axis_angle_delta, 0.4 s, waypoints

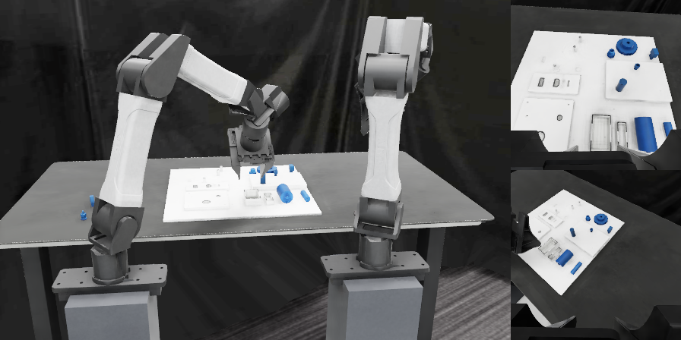R 298 -329 207, 56 45 -70, 62 -79 -1, 49. L 335 -39 88, 70 4 -71, 7 -100 1, 53. Camera -843 66 496, 94 -9 -32, -10 -100 0

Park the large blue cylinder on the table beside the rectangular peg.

right position: 0.0 0.0 0.0
left position: 0.7 -9.4 -1.8; rotation: 0.32 0.65 -0.69 2.8; gripper: 5.3
